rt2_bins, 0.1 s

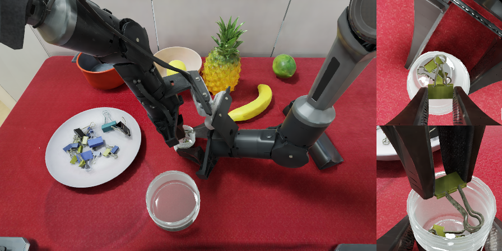R 265 -8 26, 30 85 -44, 94 -34 -1, 51. L 265 9 72, -1 -33 -94, -96 -26 10, 18. Camera -2 -22 458, 59 2 -81, 2 -100 -1

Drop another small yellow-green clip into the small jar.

0 128 128 128 128 128 128 135 128 128 128 127 128 128 156
